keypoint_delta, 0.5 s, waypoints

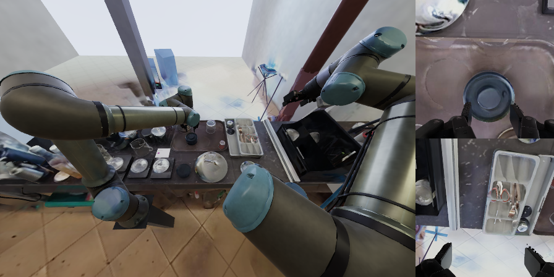R 428 333 505, -1 88 47, -100 1 -5, 88. L -118 626 599, 0 100 0, -100 0 -3, 51. Camera 755, 1 77 64, 100 -2 0

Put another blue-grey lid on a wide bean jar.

L500550499496500502504500502
